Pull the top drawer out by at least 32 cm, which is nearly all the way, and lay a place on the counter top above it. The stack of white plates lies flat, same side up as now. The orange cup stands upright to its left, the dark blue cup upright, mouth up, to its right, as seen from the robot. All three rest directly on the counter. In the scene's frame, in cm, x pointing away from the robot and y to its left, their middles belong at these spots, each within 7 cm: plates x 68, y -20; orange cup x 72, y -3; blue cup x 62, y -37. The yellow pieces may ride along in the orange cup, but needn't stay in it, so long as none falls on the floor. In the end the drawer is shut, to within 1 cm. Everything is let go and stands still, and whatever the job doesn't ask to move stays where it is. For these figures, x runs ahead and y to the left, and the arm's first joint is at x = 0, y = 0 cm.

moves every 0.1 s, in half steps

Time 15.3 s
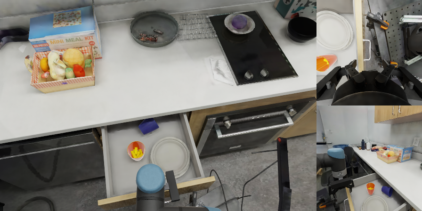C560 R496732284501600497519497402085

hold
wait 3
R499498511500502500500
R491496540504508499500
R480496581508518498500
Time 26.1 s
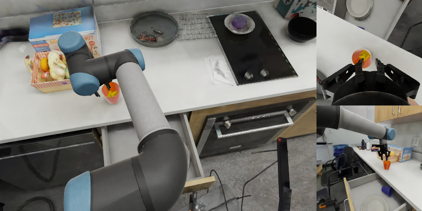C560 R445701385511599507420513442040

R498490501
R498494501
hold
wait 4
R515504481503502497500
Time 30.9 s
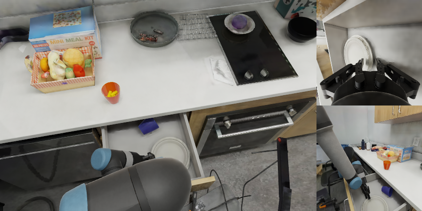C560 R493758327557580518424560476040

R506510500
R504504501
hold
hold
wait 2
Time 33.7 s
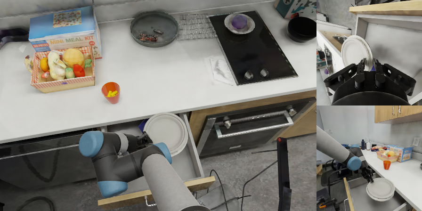C560 R490718335552580530431560460027

R502436508500488500490
R502486501
hold
hold
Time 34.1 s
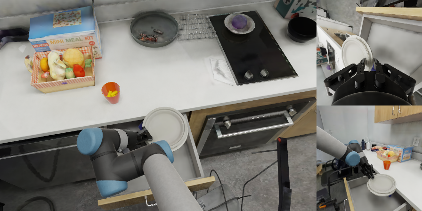C560 R490713335551580531432560458027

hold
R500500513
R489498549498492501490
R477496599499480502490
R467496643499470502490
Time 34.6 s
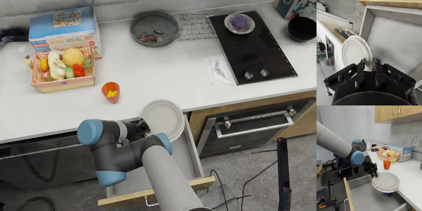C560 R487712346548581535435559452027

R466500666498466501490
R470502674499464498490
R477506661501466498490
R485508632501472498490
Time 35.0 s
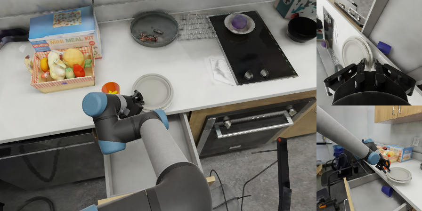C560 R482712376540580545447560440027

R492508588501482498490
R497506540500492500490
R501506510
R502504501
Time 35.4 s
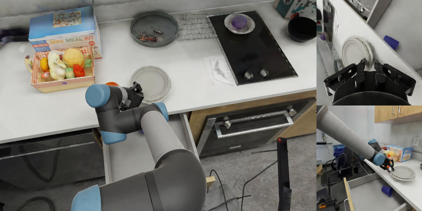C560 R481713384537580547451560437027

R502502501
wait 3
R500512500
R500522500
R500526500
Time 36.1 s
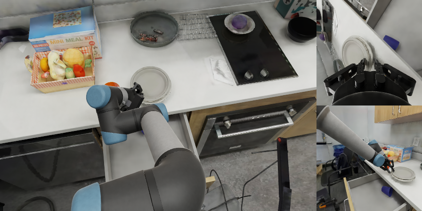C560 R481715384537580547451560437027

R500524500
R501522498
R501520498
R501514498
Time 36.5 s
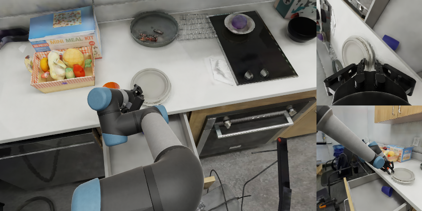C560 R481718385537580547451560437027

R499508498
R499504498
R501504498
R501504498499500498517
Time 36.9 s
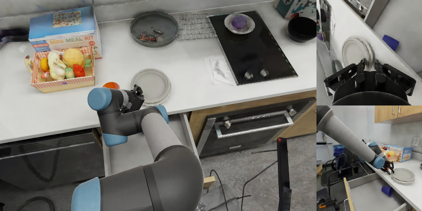C560 R481718385537580547451560437027

R499504498499500498517
R499492498500500500517
R500480500500500500510
R500472500500500500540
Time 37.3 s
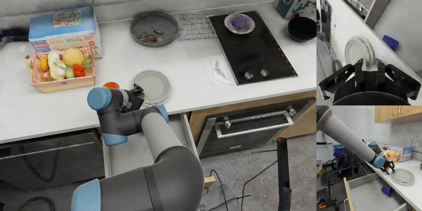C560 R481717384537580547451560437045

R500472500500500500540
R498472501500500500540
R498470501500500500527
R499470502502500499514
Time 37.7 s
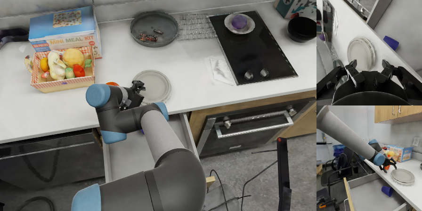C560 R481713384538580546451560437084

R500470500
R500478500
R498486501
R499492502
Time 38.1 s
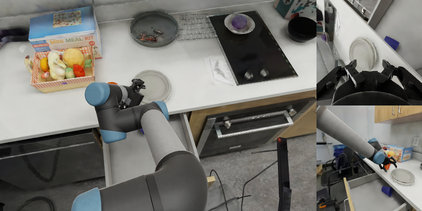C560 R481710384537580547451560437085

R499492502
R498494501
R498494501
R500496500
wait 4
R500500500500498500500
R501504496497494497500
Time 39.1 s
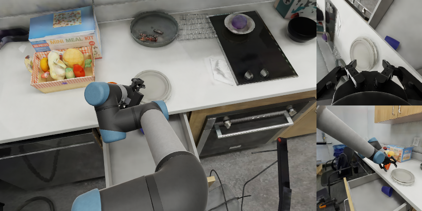C560 R481710384537580547452560437085

R501510489494486493500
R503516480491480490500
R503520474490472486500
R504524470489468483500
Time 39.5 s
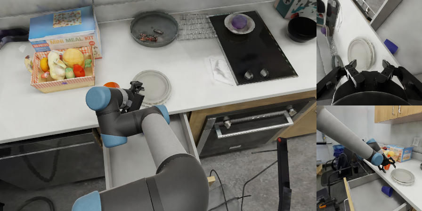C560 R481712381536580548465560428085

R504528465486462481500
R505530461486460479500
R504532457483456478500
R505532455484454475500
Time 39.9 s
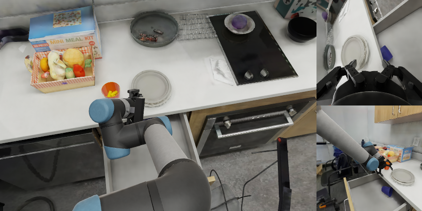C560 R482717374534579550494555417085

R504532451482452474500
R506530450484452473500
R506530448484452473500
R506528448484452473500
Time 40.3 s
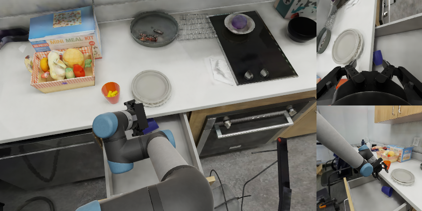C560 R484722365532579552528545415085

R506526448484454473500
R507522452486456475500
R505522455487460477500
R505518459490464480500
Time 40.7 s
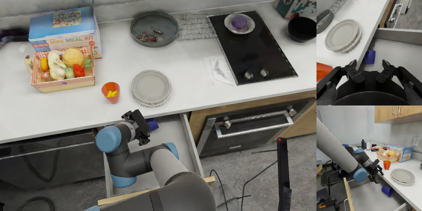C560 R485726357531579554556531423085

R504516463491470482500
R503512468492474486500
R503510476493482490500
R502508485496488493500
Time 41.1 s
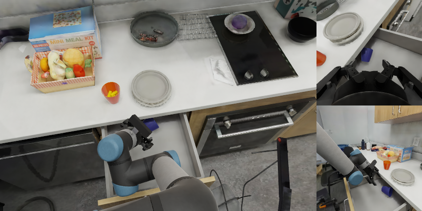C560 R485728352529579555570522432085

R502506493
R501504496
R499504496
R499504498
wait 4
R499512504498496499500
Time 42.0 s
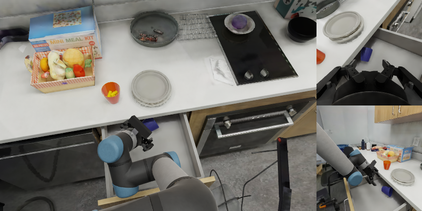C560 R485729352529578555571520433085

R495544518493484492500
R491582534489470483500
R489614541486458475500
R490626538484454475500
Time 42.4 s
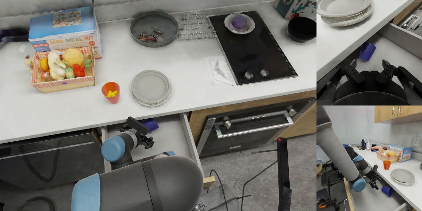C560 R484744357527579555584507447085

R492616529487460479500
R497580518492472486500
R498536509496488493500
R501508504
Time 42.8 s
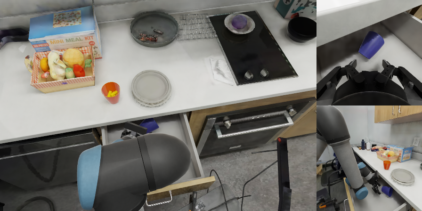C560 R483757359525580554592497461085

hold
R501498504
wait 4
R501502510504504499500
R503504516506506500500
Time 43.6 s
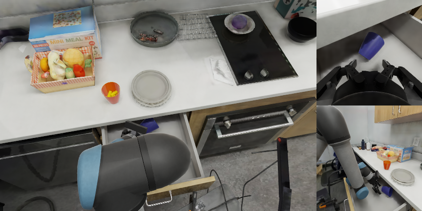C560 R483757361526579555591498460085

R502504520506508500500
R501504518504506501500
R503504518504506501500
R502506514504504501500
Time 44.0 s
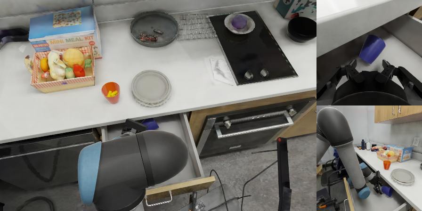C560 R484758364528578556590499456085

R503504510
R501504510506508498500
R503504510508512500500
R501504510510514499500
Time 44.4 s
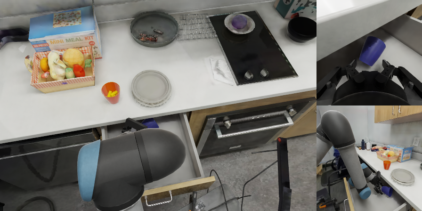C560 R484758366531575558587501451085

R500504508509510502500
R500502508506510500500
R499502504504506501500
R499502504506508500500
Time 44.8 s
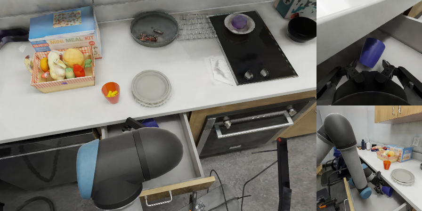C560 R485758368534573559584504446085

R499504504508510500500
R499504504509512502500
R499502504508510500500
R499502504508510500500
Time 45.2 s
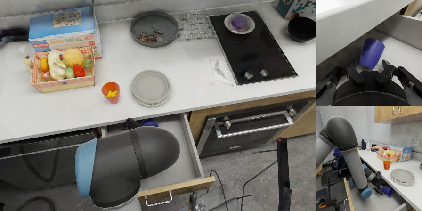C560 R485759368537570560581507442085

R499502504508510500500
R499502502507510502500
R499502502509510502500
R499502504508510500500
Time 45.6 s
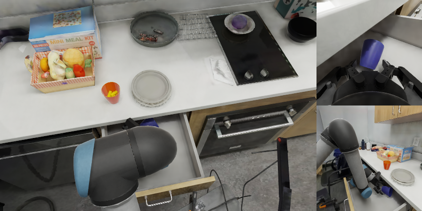C560 R485759369542567561576511436085

R499504504508510500500
R499504504508510500500
R499504502508510500500
R499502502504506501500
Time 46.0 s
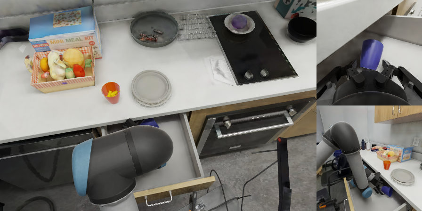C560 R486759370545564562573514433085

hold
hold
hold
R498500499502500499460
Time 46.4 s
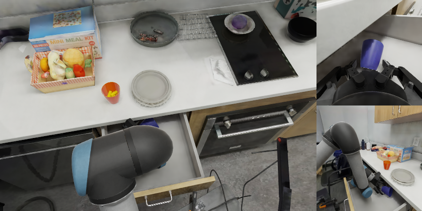C560 R485759371546564562572514432084

R498500499500500500460
R498500499500500500460
R500500500500500500460
R500500500500500500460
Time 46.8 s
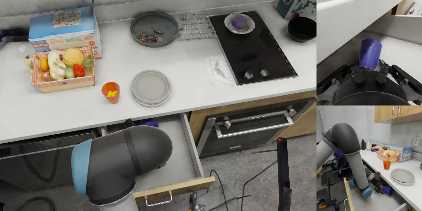C560 R485759370546564562572515432061

R500500500500500500460
R500500500500500500460
hold
hold
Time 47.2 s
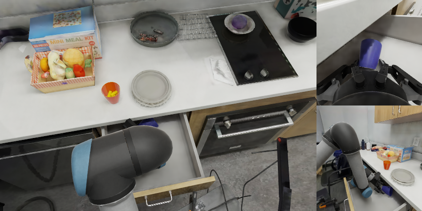C560 R485759370546564562572515432061

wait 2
R501496496500502500490
R502492493500504500490
R502490485500510500490
R502492479500514500490
R503492474500518500490
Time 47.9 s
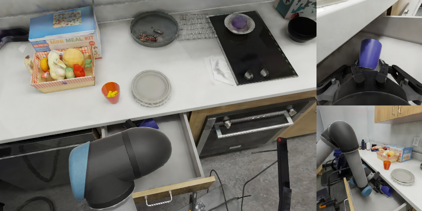C560 R486758368550564559567514427061

R505492474500518500490
R504492472500518500490
R504492470502518499490
R503494468502518499490
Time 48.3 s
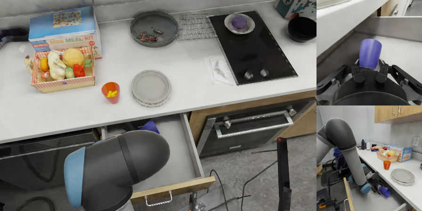C560 R487758362556564552558514420061

R505494467500520500490
R504496465500522500490
R504494472500518500490
R502496472502518499490
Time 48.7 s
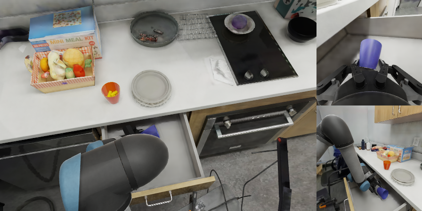C560 R488758357563564545548514413061

R505496474500518500490
R504500472502518499490
R503500476502516501490
R501504481502512501490
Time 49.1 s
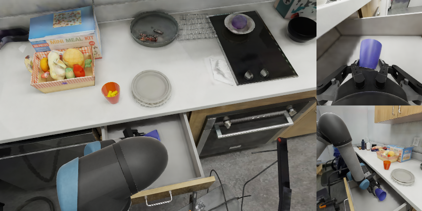C560 R488759352567564538538514409061

R500504485500510500490
R498502494
hold
hold
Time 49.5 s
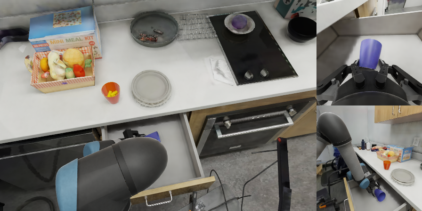C560 R489759351569563536535514407061

hold
R499498498501500502524
R499500498501500502524
R500500500496500516524
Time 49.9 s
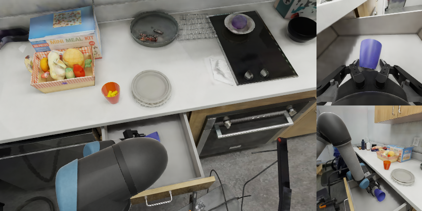C560 R488759350568564536535514407068

R502500501490498530517
R504500501487498541500
R504500501487500541500
R505500503487500541500
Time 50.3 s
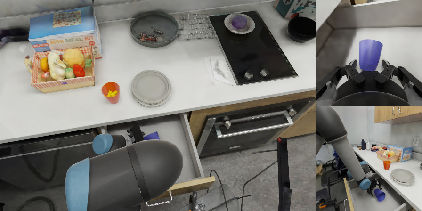C560 R488760351550581530532515407085

R505498503487500541500
R506498500487500541500
R506498500487500541500
R506500500487500539500
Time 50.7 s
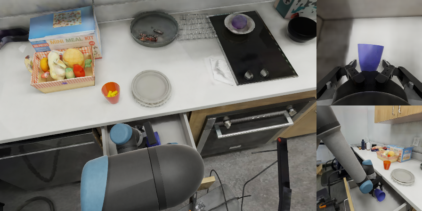C560 R489760351526594523528515405085

R504500501487500539500
R504498499487500541500
R506498498487500541500
R506498498487500541500
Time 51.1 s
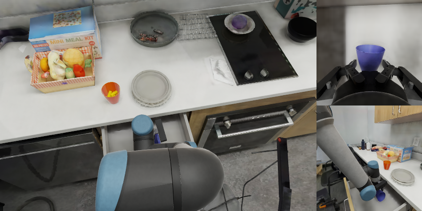C560 R489760351504599516525514404085

R506498500487500541500
R504498501487500541500
R505496503487500541500
R505496503487500541500
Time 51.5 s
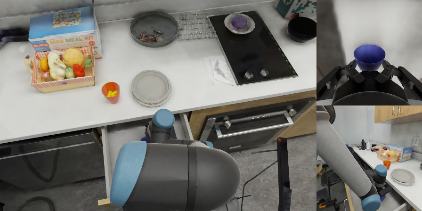C560 R490759351475597506522512403085

R505496503487500541500
R505498503491500526500
R504500501497500509500
hold
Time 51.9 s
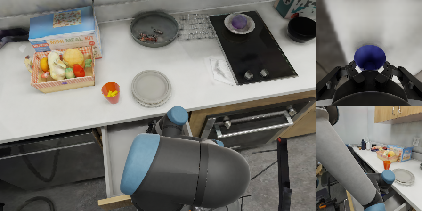C560 R490759351461592501520510403085

hold
hold
hold
R501502502500500500460
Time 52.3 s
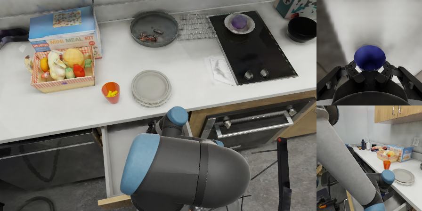C560 R490759351461592502520510403084

R501502502500500500460
R500490500500500500460
R500476500500500500460
R500466500500500500460
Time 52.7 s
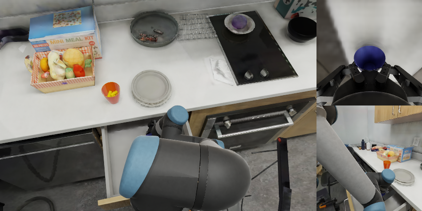C560 R490757351461592502520510403068

R500470500500500500460
R500482500
R501492502
R501496504
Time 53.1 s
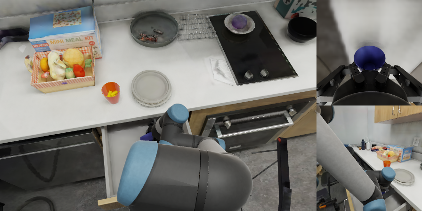C560 R490754351461592501520510403068

R501496504
hold
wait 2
R505494503504496499490
R514482506515488494490
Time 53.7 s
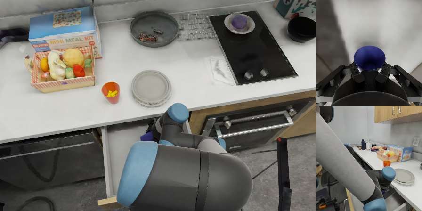C560 R491753352462592502522512403068

R531462512530476483490
R544442516544464472490
R556422519552456464490
R561408517554452457490
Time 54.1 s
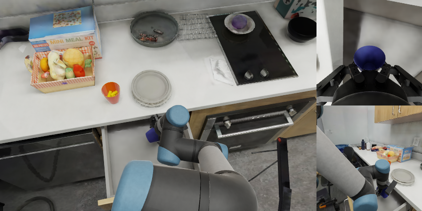C560 R499742355476595521547531417068

R564398512554454451490
R564394506551456447490
R560396499545460447490
R552406493538468451490
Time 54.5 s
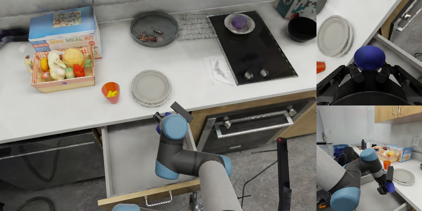C560 R510722357497588547577532445068

R539426491528476460490
R525454493516486477490
R511482495505494490490
R503498497
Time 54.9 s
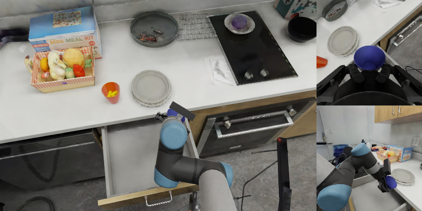C560 R515714356505583556585526455068

R499504496
R499504498
R499504498
R499504498
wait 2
R505498517503496497490
R519490563512488492490
R541480624523478485490
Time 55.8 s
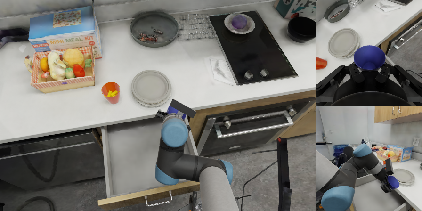C560 R517713362505580560588525460068

R561476672532468476490
R580480693537464468490
R587492689539464462490
R587502666537468462490
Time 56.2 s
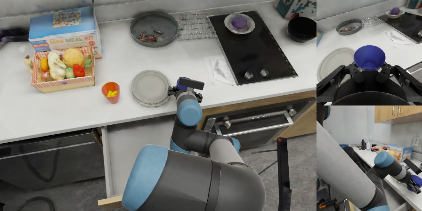C560 R530710396504563577598512485068

R573510627530474466490
R550510577519484478490
R522506533509494489490
R507502508
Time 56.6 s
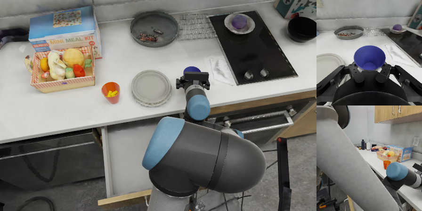C560 R538711409504553585600500495068

hold
hold
hold
R501510502
R501518502
